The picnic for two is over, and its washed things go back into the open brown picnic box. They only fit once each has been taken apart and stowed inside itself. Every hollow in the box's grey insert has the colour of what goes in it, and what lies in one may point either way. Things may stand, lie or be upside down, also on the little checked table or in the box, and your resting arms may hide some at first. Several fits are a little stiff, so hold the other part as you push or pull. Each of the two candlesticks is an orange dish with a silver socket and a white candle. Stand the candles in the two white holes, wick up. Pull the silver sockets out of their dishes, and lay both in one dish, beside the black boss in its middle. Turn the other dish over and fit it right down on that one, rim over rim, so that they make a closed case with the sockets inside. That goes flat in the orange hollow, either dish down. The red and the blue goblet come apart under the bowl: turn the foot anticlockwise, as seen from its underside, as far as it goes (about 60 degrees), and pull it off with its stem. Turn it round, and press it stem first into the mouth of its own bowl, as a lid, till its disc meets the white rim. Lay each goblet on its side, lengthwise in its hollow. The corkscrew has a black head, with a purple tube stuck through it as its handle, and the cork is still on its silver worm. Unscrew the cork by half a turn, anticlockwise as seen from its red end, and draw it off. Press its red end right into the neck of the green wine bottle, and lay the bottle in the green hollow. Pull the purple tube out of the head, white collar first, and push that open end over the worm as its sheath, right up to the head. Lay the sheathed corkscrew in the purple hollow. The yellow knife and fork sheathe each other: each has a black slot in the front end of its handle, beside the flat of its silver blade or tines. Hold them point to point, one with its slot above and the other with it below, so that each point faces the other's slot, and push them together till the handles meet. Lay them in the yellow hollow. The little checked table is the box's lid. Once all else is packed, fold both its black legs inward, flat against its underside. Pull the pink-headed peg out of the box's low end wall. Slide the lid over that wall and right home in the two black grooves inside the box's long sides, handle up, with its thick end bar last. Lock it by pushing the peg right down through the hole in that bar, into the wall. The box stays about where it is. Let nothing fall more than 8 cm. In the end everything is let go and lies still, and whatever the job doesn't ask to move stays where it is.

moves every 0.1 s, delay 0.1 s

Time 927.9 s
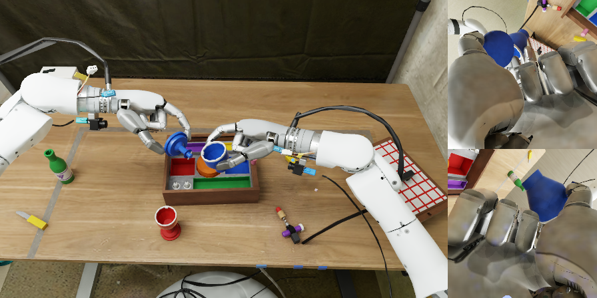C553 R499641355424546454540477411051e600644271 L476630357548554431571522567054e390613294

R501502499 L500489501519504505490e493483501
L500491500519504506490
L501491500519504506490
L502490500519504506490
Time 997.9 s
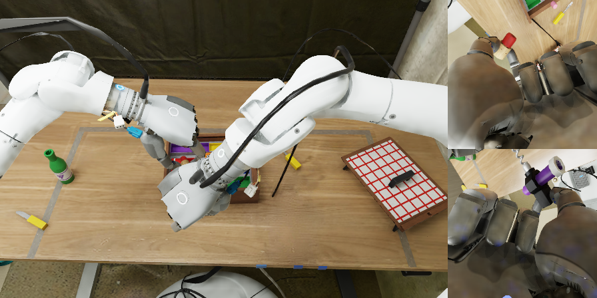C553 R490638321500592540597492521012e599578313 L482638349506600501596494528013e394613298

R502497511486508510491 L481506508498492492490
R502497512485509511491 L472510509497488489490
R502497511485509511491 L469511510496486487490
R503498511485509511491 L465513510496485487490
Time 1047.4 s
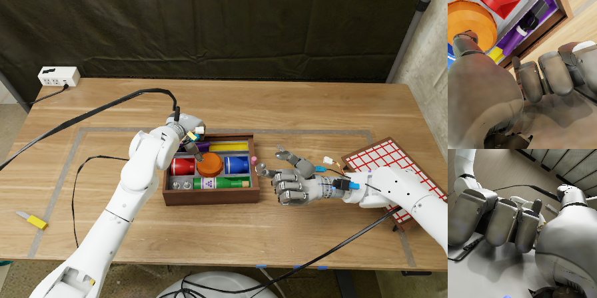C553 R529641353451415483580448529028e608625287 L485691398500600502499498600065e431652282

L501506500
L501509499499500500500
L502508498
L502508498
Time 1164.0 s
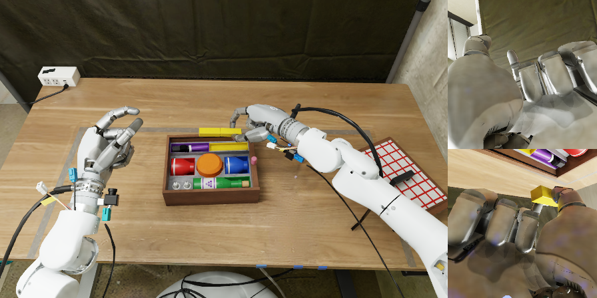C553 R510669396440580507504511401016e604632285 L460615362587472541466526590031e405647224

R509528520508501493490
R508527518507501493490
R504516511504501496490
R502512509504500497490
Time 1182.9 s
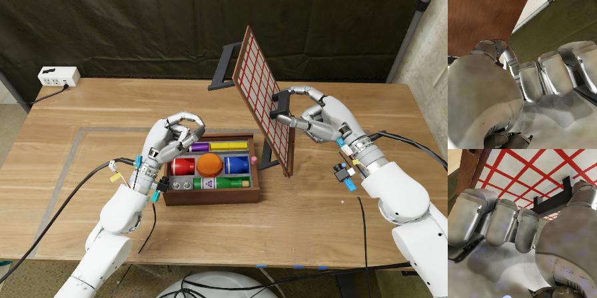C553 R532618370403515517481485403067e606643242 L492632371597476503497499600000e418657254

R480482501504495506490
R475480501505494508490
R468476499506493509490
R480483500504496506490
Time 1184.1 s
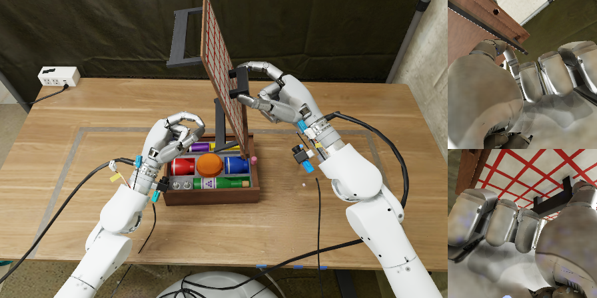C553 R511603370400494500500495400067e596651257 L492632371597476503497499600000e418657254

R494493500502498502490
R494492500502498503490
R494492499501499503490
R495494499
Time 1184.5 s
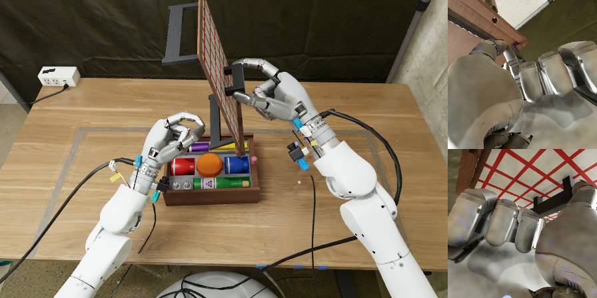C553 R509602370400492498502497400067e594652259 L492632371597476503497499600000e418657254

R498496499
R499497499
R500497500
R500497500
R500497500
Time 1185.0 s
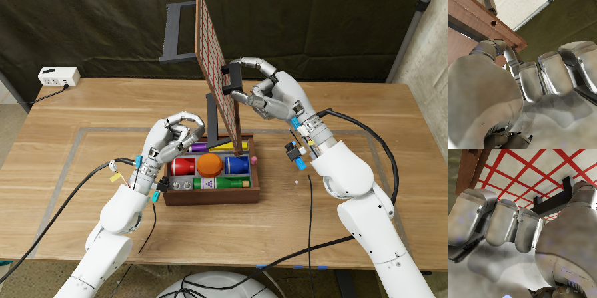C553 R508601370400491498502497400067e593652259 L492632371597476503497499600000e418657254

hold
hold
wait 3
L514495500500500499500
L528489500
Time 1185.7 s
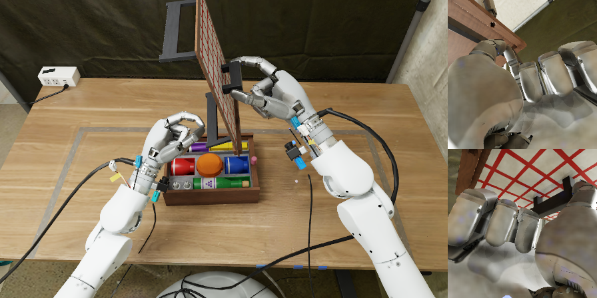C553 R508600370400491498502498400067e593652259 L492632371597476503497499600000e418657254

L523490499
L506488499
L495489500
L491484500
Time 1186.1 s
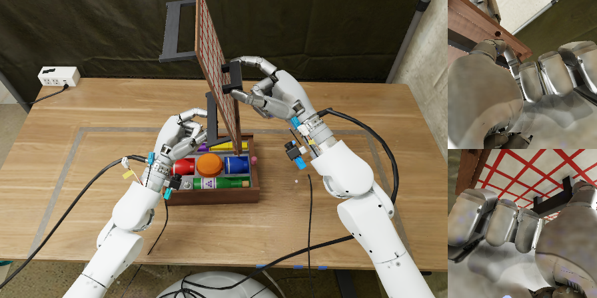C553 R508600370400490498502498400067e593652259 L499628371597475503497500600000e421658255

L489484499
L491483499
L494482499
L498481500
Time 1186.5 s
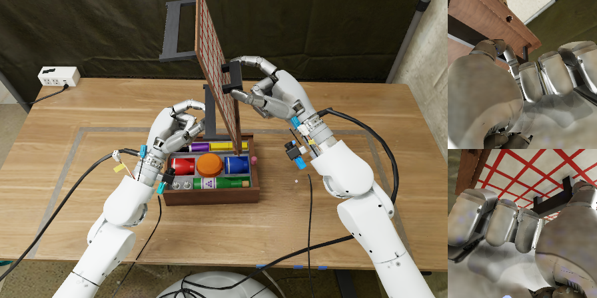C553 R508600370400490498502498400067e593652259 L496621370597475503497500600000e418657254

L500480500
L504481500
L506480500
L510483500
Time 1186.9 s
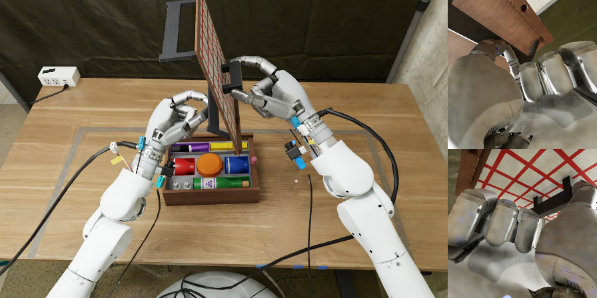C553 R508600370400490498502498400067e593652259 L497614371597476503497500600000e417656255

L514484499
L514489499
L512493499
L507497500
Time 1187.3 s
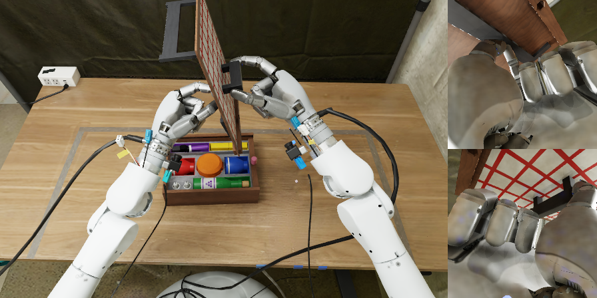C553 R508600370400490498502498400067e593652259 L501610371597476503497500600000e418657257

L503499500
L493501499
L485504499
L478507499
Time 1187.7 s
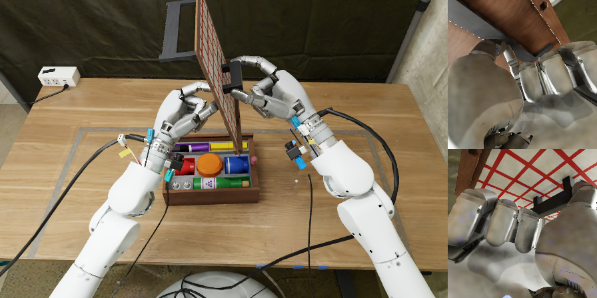C553 R508600370400490498502498400067e593652259 L501609370597475502497499600000e419657257

L477509500
L477489500
L478468500
L478453498e476488507
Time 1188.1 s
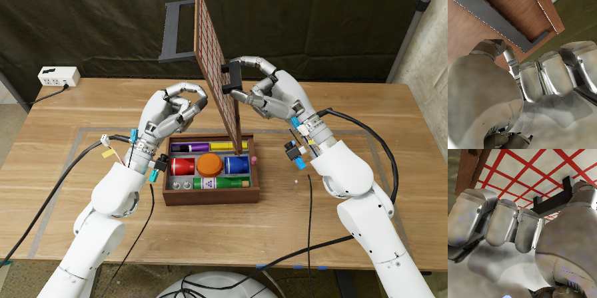C553 R508600370400490498502497400067e593652259 L493607371597475503497501600000e414655255

L478451498e476486509
L478452498
L478451498
L477451499
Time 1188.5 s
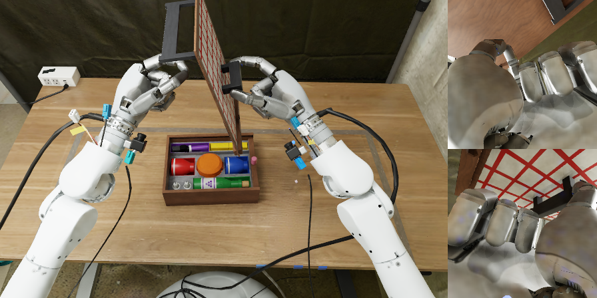C553 R508600370400490498502497400067e593652259 L485589370597475502498501600000e406651258

L477451499
L477450499
L478450498
L500465499
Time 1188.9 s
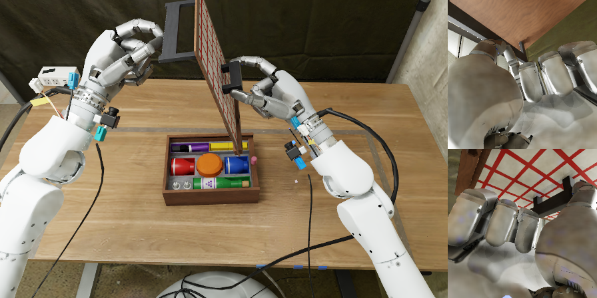C553 R508600370400490498502498400067e593652259 L477571370597475502498501600000e401646263

L523480500
L524500499
L512509498
L502517500
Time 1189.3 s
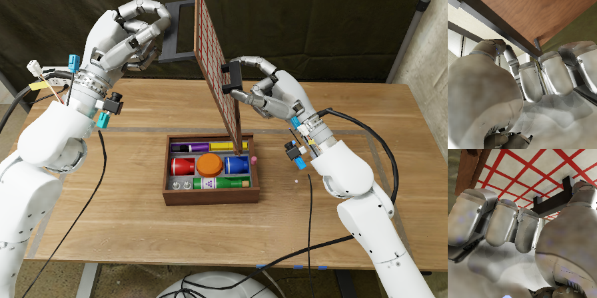C553 R508600370400490498502498400067e593652259 L481565370597476503497499600000e401644269

L501522501
L503523501
L506523502
L509521502
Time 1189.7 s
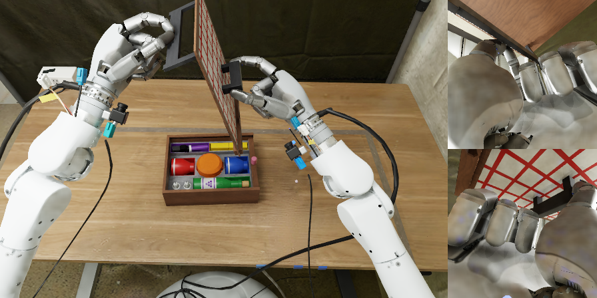C553 R508600370400490498502498400067e593652259 L482571369597476503497498600000e402646266

L512519501
L515516501
L516514501
L518510501
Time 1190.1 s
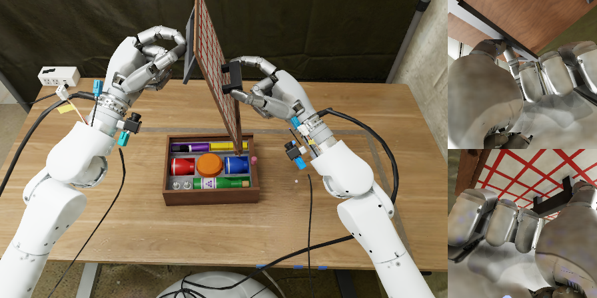C553 R508600370400490498502498400067e593652259 L487578370597476503497499600000e405648264

L519506501
L516502501
L513500501
L507499501
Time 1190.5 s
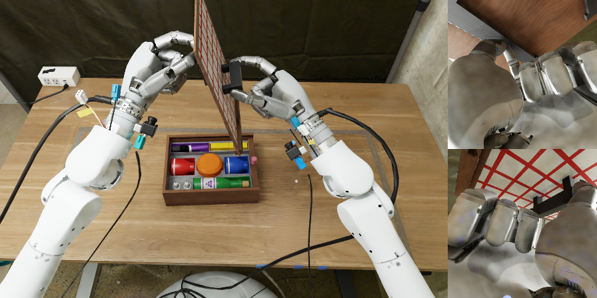C553 R508600370400490498502498400067e593652259 L493580370597475503497499600000e408650266

L503500500
R498501498 L495502499
R498501499 L490504499
L487505500
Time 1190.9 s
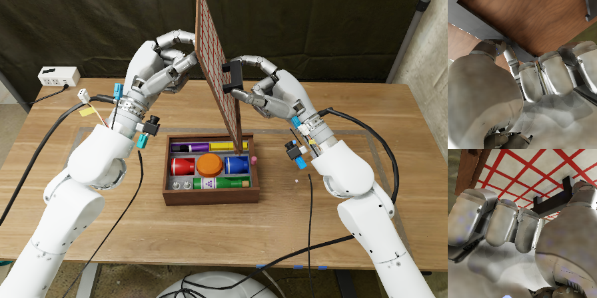C553 R508600370400490498502498400067e593652259 L493579370597475503497499600000e408650266

L491505501
L493504501
L493504500
L491504501
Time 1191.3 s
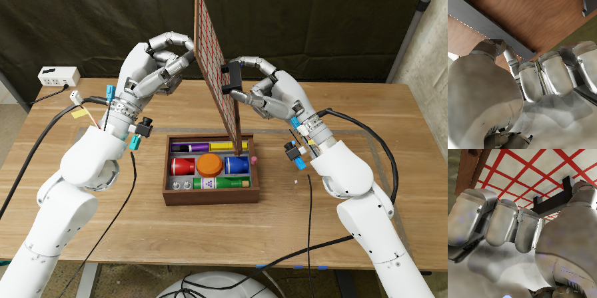C553 R508600370400490498502497400067e593652259 L490580370597475503497499600000e407650264

L491505501
L491505501
L493504501
L495503501
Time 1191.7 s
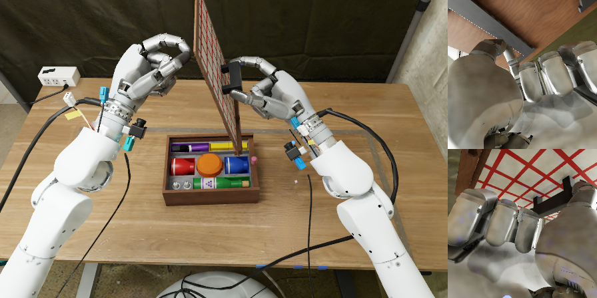C553 R508601370400491498502497400067e593652259 L487581370597475503497499600000e405649263

L498502501
L499502500
L499502500
L499502500
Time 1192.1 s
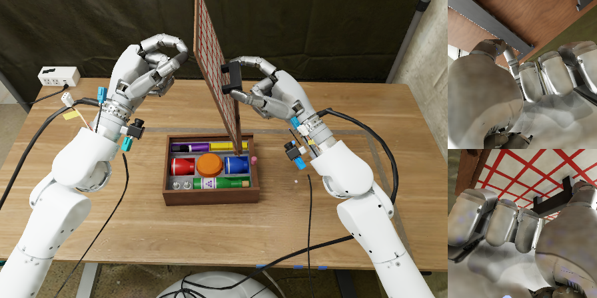C553 R508600370400490498502497400067e593652259 L487581370597475503497499600000e405649262

hold
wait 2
R506505501501499498490 L496502500
R511510503501500495490 L491503500
R520519506500501491490 L488505501500500500514
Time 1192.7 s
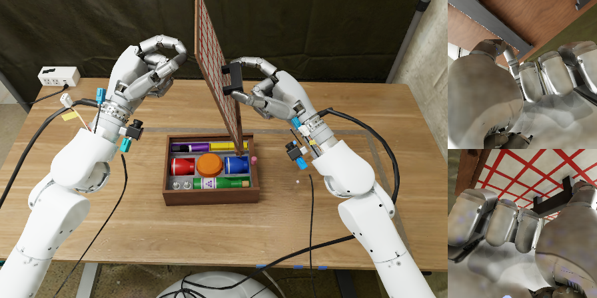C553 R509601370400492497503498400067e594652259 L486582370597475502497499600000e405649262

R524525506500500489490 L487506501500500500506
R522524507500500490490 L490506501
R523524507500501489490 L496511503500500503500
R525525506500500488490 L502515503501501505506
